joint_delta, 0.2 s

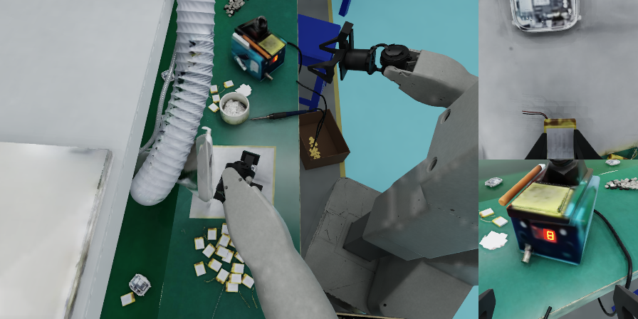R joints 31 -3 -4 125 -5 -27 1, 447 -250 121, 93 0 -38, 0 -100 -2, 89. L joints 17 49 -41 -106 -25 46 74, 463 215 38, 4 -16 -99, -99 -15 -2, 19. Camera 353 433 807, 19 -37 -91, -89 -46 0

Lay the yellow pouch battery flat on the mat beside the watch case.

R500500500500500500500501 L513479487505492512510493
